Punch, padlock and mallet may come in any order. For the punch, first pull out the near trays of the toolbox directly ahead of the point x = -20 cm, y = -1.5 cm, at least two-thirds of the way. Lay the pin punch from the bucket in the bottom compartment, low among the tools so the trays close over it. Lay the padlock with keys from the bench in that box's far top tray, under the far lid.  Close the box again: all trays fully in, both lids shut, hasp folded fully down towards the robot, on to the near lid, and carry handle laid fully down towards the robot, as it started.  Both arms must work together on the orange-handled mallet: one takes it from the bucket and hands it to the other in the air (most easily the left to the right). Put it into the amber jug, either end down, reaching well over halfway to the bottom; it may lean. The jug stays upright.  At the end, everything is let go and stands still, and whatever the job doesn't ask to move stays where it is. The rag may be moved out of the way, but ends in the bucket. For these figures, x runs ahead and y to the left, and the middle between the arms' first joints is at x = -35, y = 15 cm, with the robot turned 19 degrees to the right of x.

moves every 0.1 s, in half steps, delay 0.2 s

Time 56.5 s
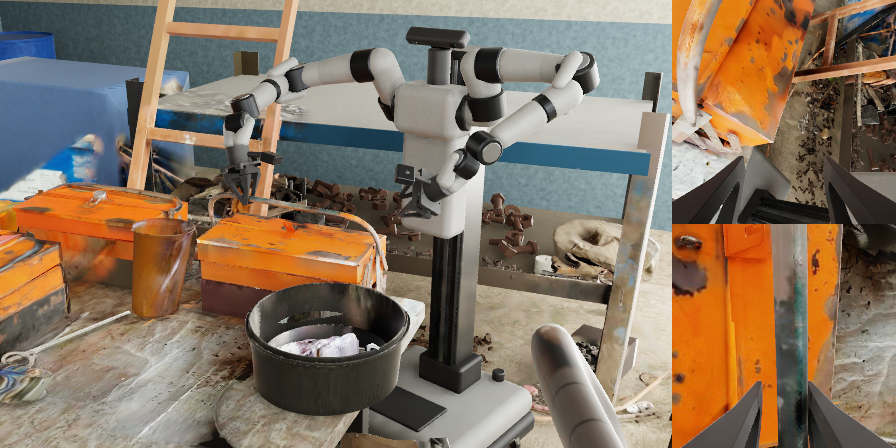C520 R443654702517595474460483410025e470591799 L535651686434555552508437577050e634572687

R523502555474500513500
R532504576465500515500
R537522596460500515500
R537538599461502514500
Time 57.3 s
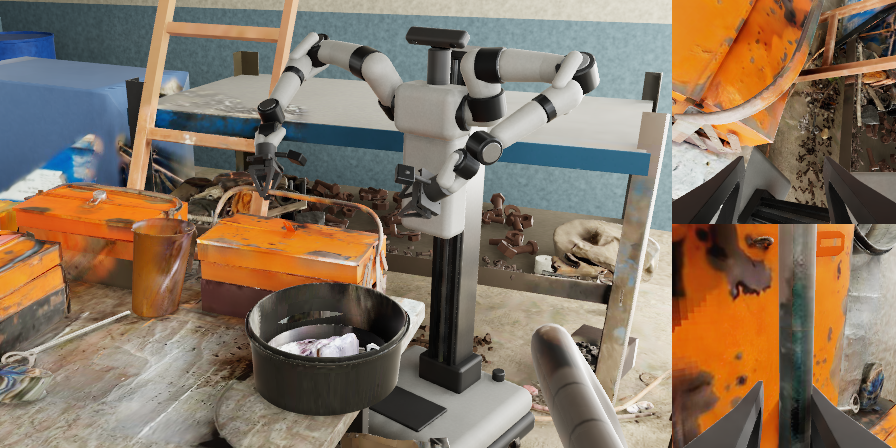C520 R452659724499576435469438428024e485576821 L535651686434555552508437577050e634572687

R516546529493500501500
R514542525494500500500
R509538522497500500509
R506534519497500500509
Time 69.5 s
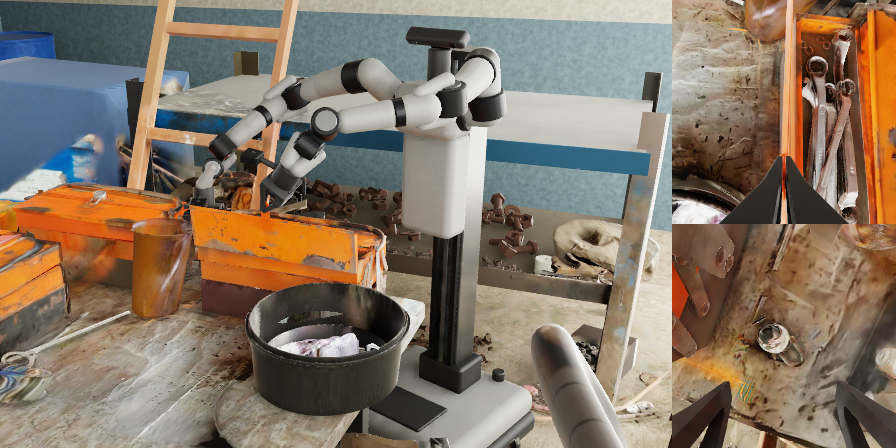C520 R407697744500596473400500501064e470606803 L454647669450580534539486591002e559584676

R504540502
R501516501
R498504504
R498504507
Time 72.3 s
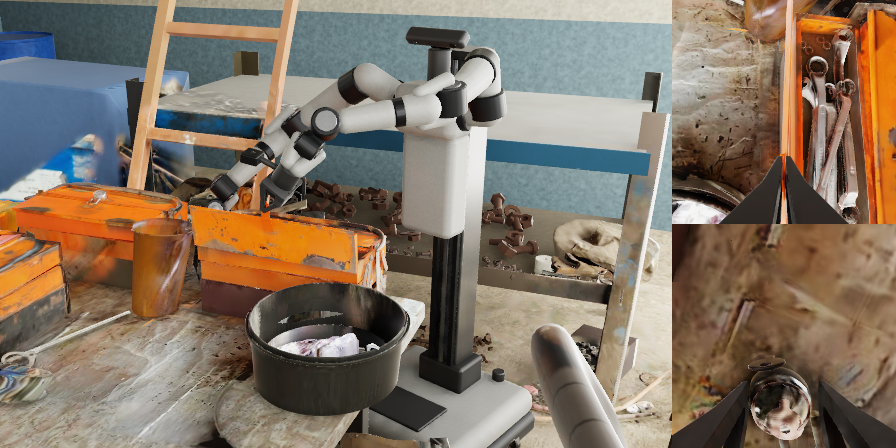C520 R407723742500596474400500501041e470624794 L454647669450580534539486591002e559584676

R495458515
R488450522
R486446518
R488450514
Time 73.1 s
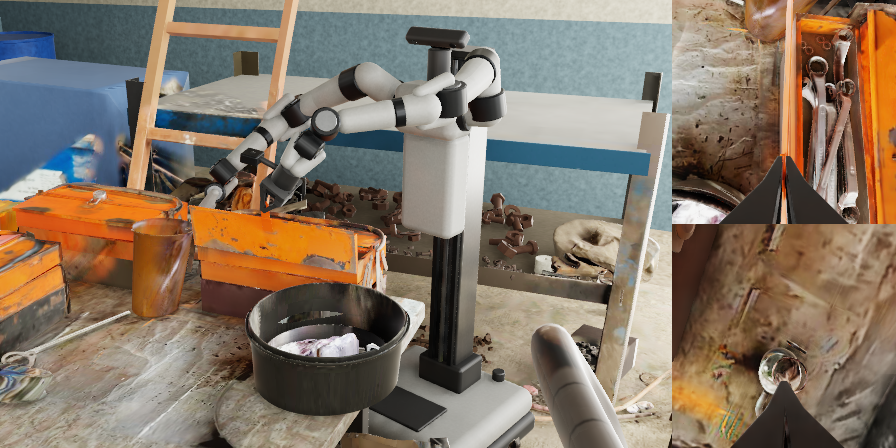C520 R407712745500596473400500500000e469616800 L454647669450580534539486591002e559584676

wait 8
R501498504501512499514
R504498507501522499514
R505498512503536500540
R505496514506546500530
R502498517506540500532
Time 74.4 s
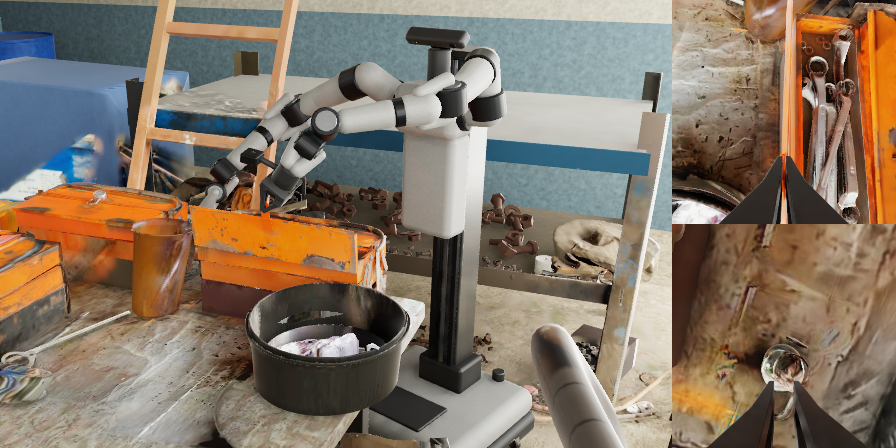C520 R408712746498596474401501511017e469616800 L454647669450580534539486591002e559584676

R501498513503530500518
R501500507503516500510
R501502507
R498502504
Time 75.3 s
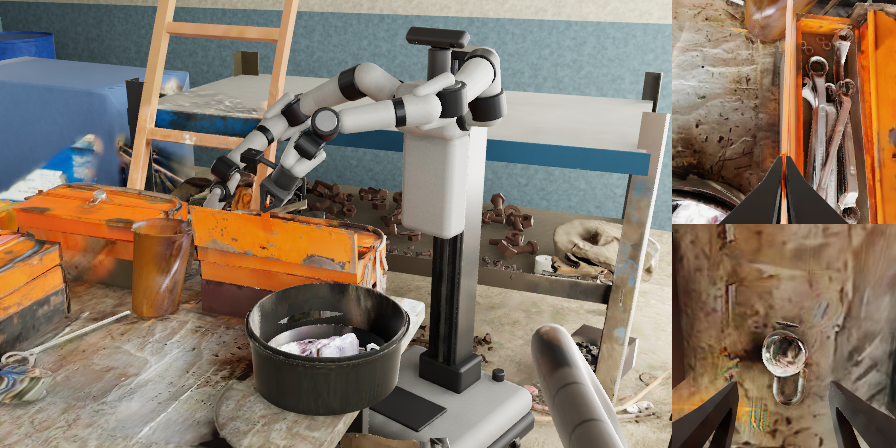C520 R408711748491597479407500536055e470616800 L454647669450580534539486591002e559584676

R506548486497490497500
R506538486497494497500
R502528487
R500522489
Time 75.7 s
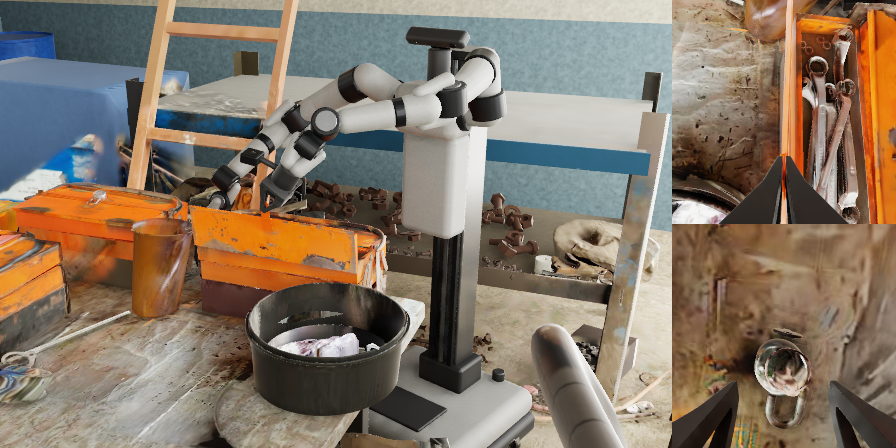C520 R408719748492597478405499530055e470620797 L454647669450580534539486591002e559584676

R502522490
R503516492
R503508494
R503502494499498499475
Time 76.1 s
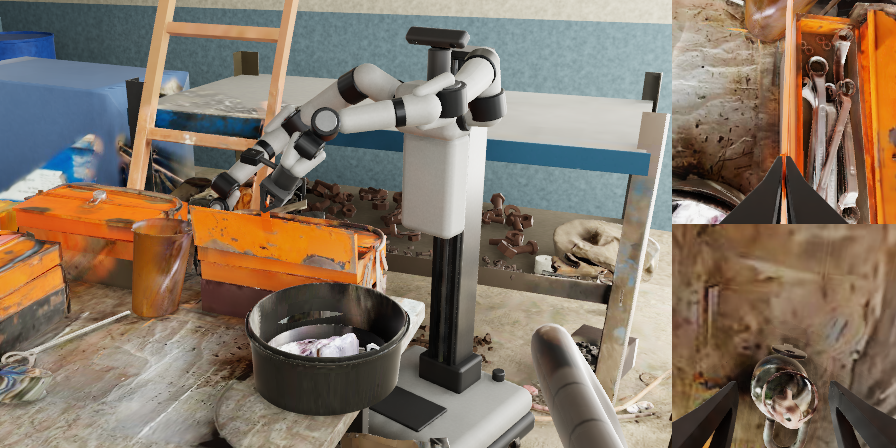C520 R407722747492597478405499530055e470623795 L454647669450580534539486591002e559584676

R502500496500498500475
R500500497500498500460
R500500497500500500465
R503482500500500500465
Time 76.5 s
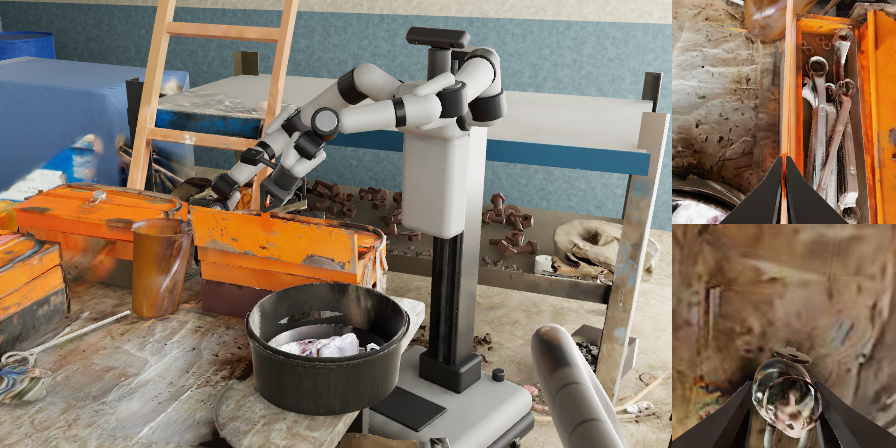C520 R408723746493597478405500530036e470624794 L454647669450580534539486591002e559584676

R503466503499500499465
R500442511
R491424519
R485392516
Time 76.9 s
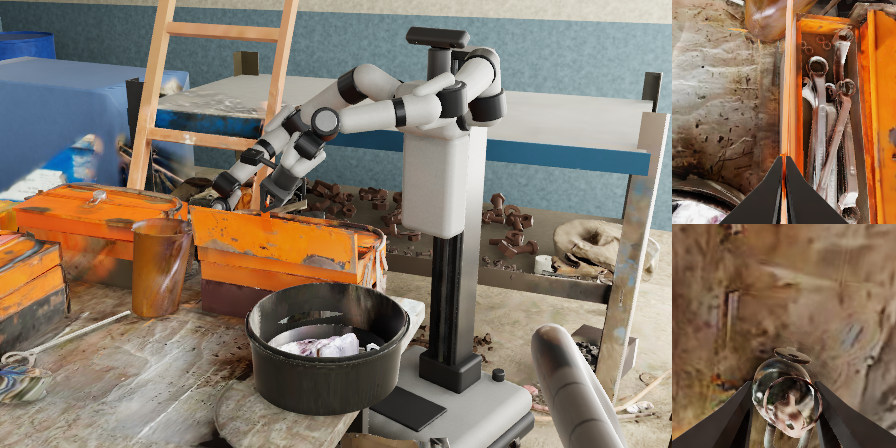C520 R410721746495597477404502529036e470622796 L454647669450580534539486591002e559584676

R484372512503502506490
R484360509501498507490
R484358509501496507490
R490360507503486503490
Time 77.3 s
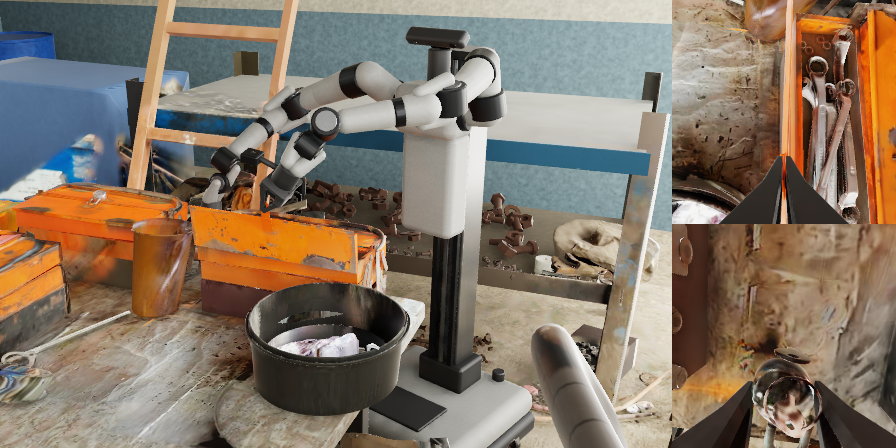C520 R409702747495597477404502529036e470609803 L454647669450580534539486591002e559584676

R494360500504476502490
R496370484504466504490
R500382476504460504490
R512412459506458503490
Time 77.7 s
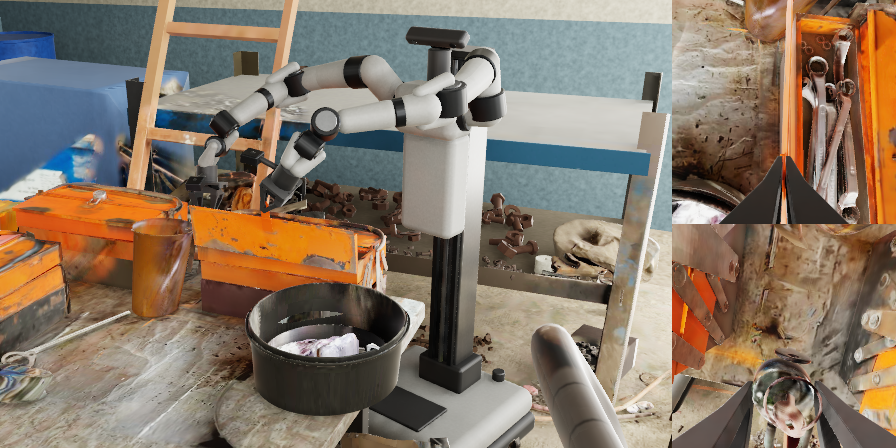C520 R409679746497597477402502519036e471596807 L454647669450580534539486591002e559584676

R521434440506456503490
R532456414503452503490
R544468394501448501490
R546474390503448500490
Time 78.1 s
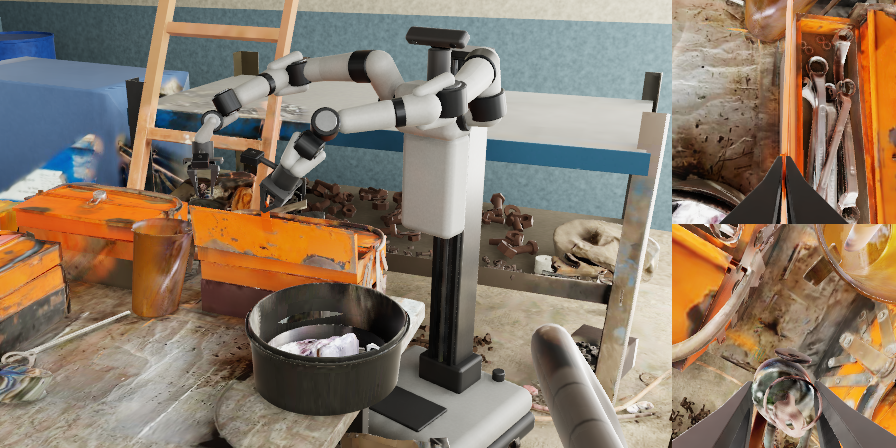C520 R409661740501598481400499492036e472589806 L454647669450580534539486591002e559584676

R543472390503450500490e484524444
R538474397501454501490e487522441
R534478407501458501490
R526504433501472501490
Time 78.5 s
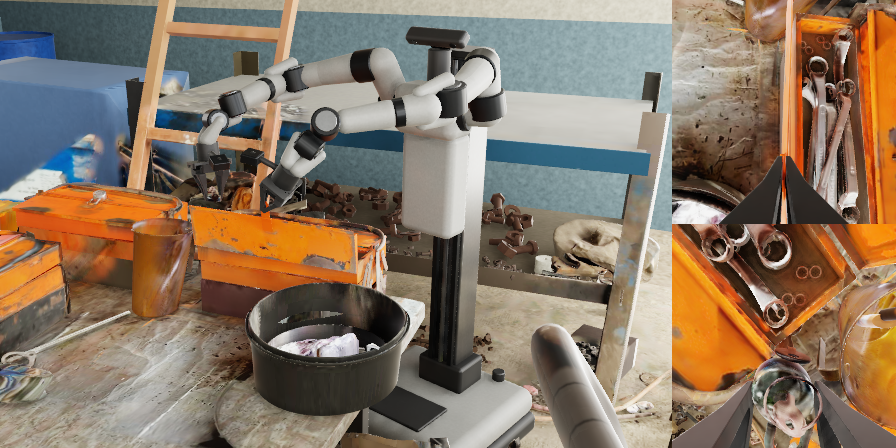C520 R420656717508599486412501453036e469593796 L454647669450580534539486591002e559584676

R521524451501482501490
R512542475501492501490
R508550488
R504536496
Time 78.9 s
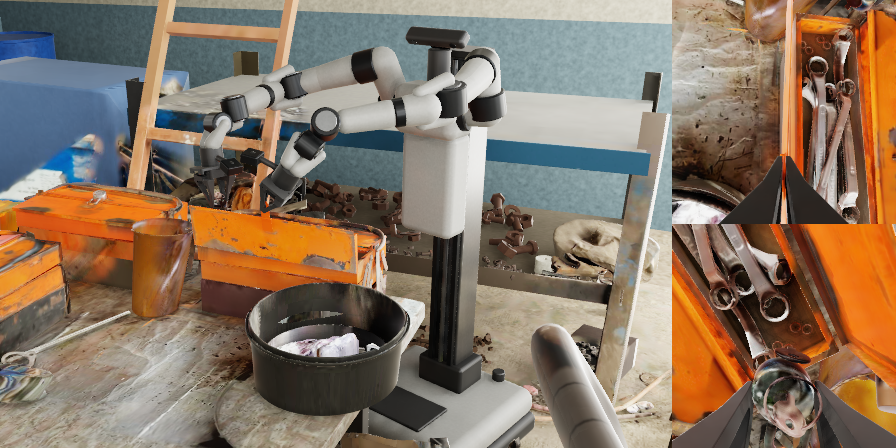C520 R424657704510599488422500438036e467596787 L454647669450580534539486591002e559584676

R501514499
hold
R494494500
R494494500
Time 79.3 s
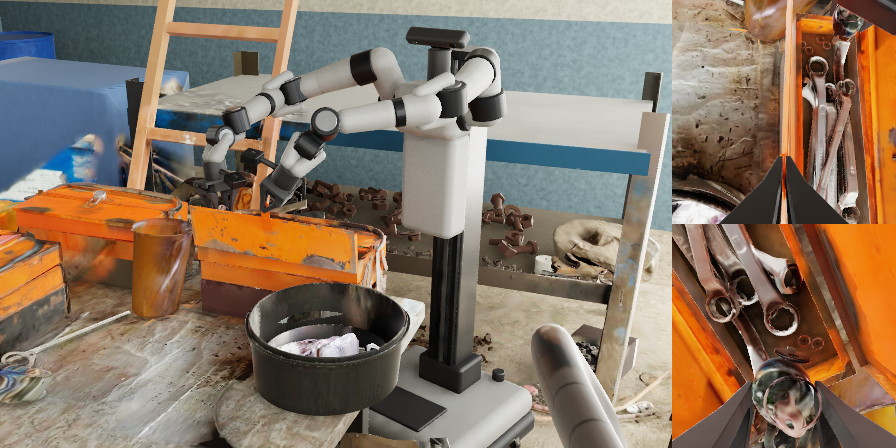C520 R426664704512599489422502437036e467599786 L454647669450580534539486591002e559584676

R494494497
R496496498
R496496498
hold
hold
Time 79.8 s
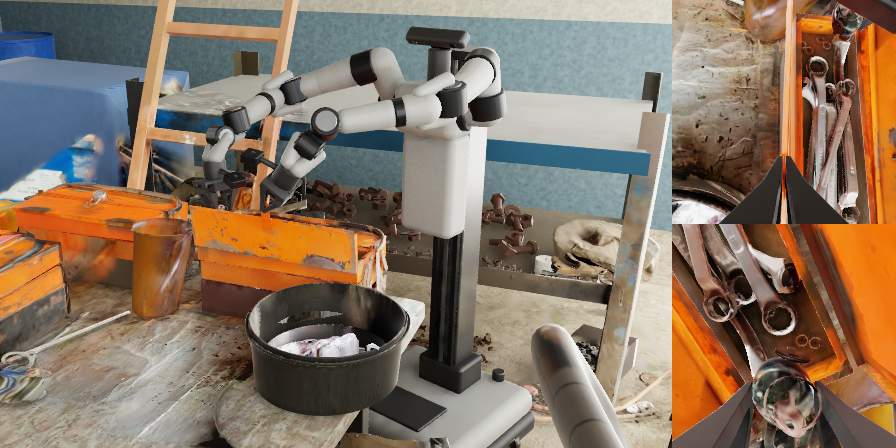C520 R426664704511599489422502437036e467599786 L454647669450580534539486591002e559584676

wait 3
R501516501
R503534500
R506556503
R513572505
R514574503
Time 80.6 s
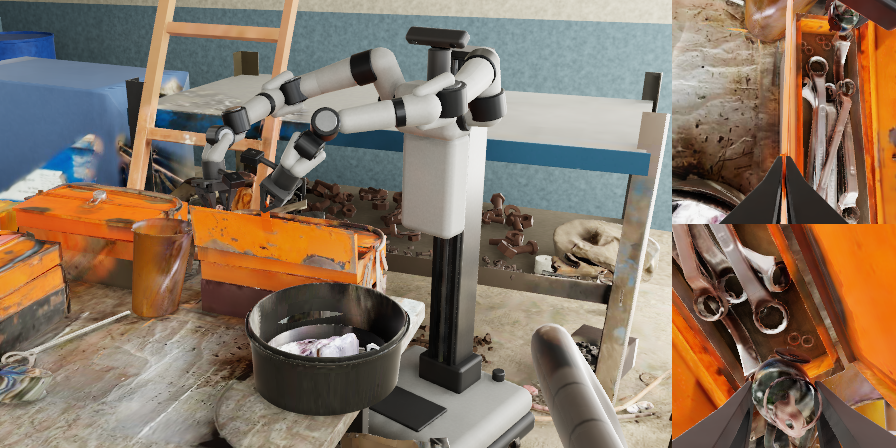C520 R424665703508599488422499438036e467600786 L454647669450580534539486591002e559584676

R514568503
R510554502
R510542502
R508534500
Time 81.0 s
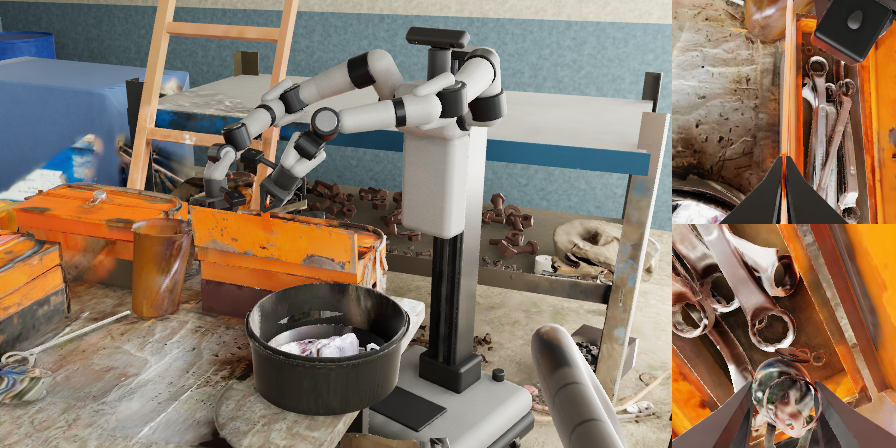C520 R425675704509599488422499438036e467605785 L454647669450580534539486591002e559584676

R508532500
R510528502
R511524506
R512520508503500494514
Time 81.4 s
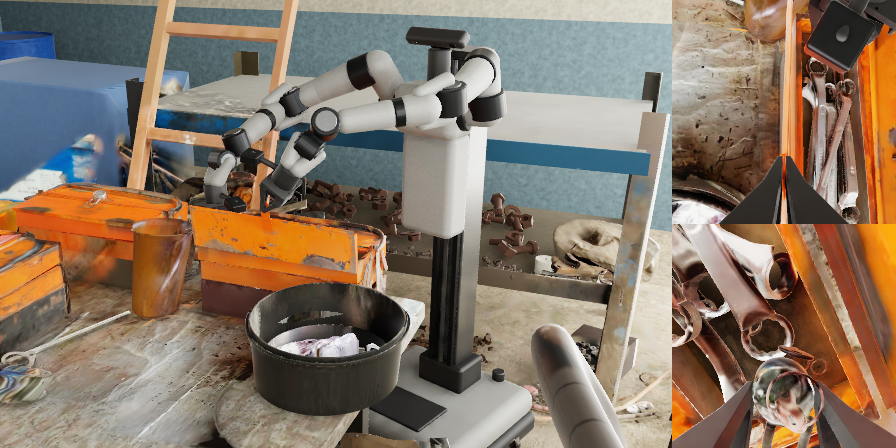C520 R425679703508599487422498438036e467607784 L454647669450580534539486591002e559584676

R511518506502500496510
R511518506502500496510
R510516505
R506488503
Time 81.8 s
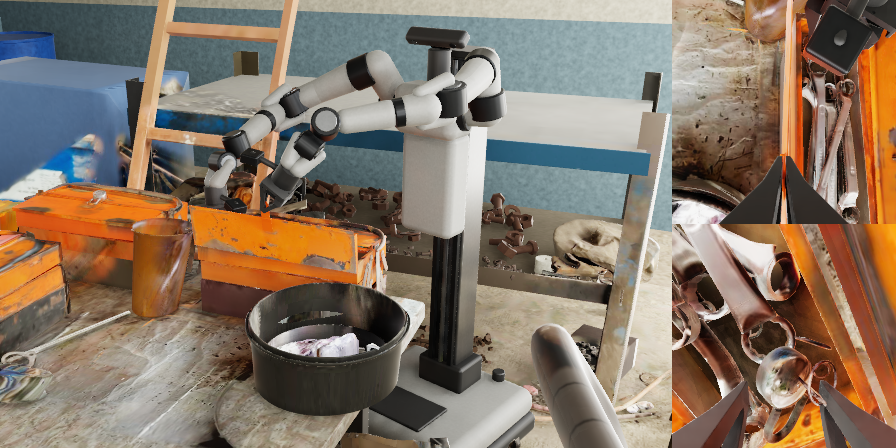C520 R425680703508599487422498438042e467607784 L454647669450580534539486591002e559584676

R504462502
R501436504
R496412504
R485396516
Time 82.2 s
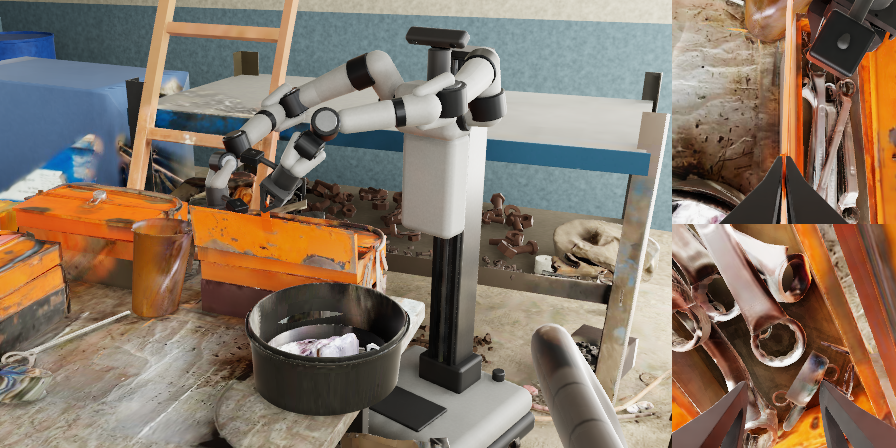C520 R426680704510599488422500437043e467607785 L454647669450580534539486591002e559584676

R480388526
R480400526500502500506
R482416519499502501506
R495458510
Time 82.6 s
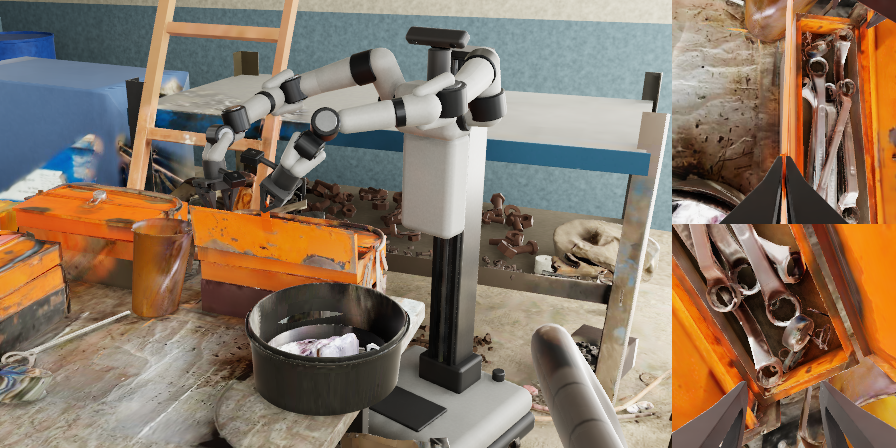C520 R424661707510599489422501437044e467598788 L454647669450580534539486591002e559584676

R501484504
R504496502
R504496502
R501496501
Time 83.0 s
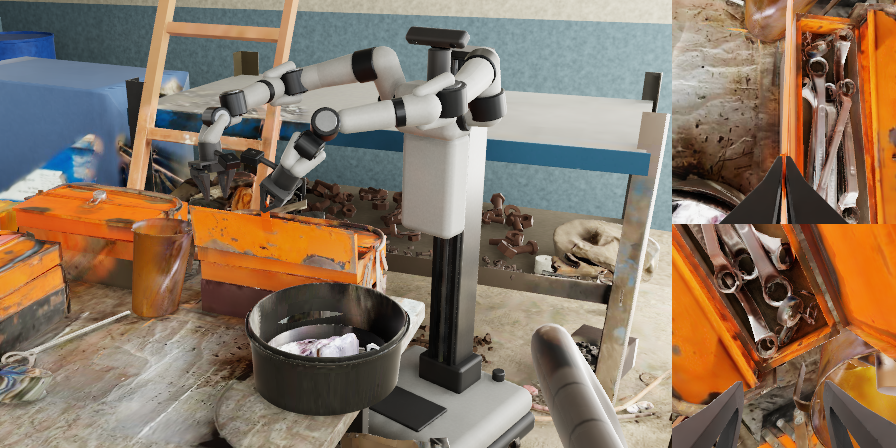C520 R422653709509599488421500438048e468594790 L454647669450580534539486591002e559584676

R503496500
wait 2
R489486518
R479474533
R458456563499500501506 L506496519497500503499
R448442583497498503506 L515496537493500504499
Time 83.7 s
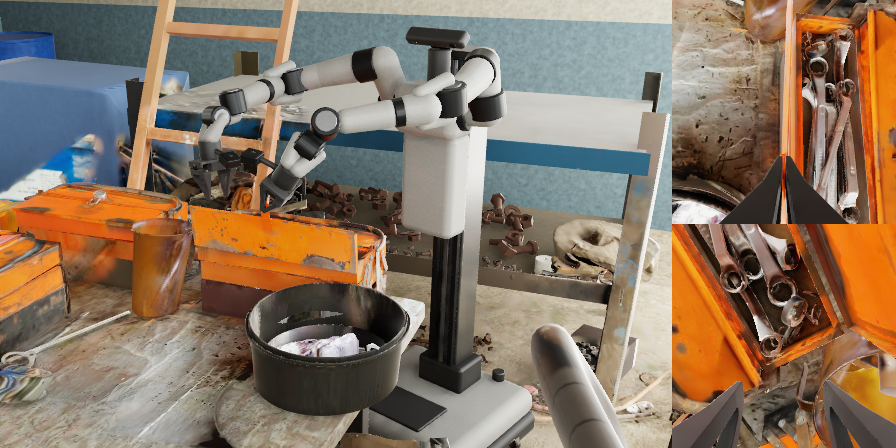C520 R422652710510599488422501437048e468592792 L454647669450580534539486591002e560584675

R447436605490494509510 L524498559488500505499
R454440618481490515508e541438592 L529500571486500505499
R465446622472484520512 L535516579487502504499
R475458623469482520508 L535530582487502504499
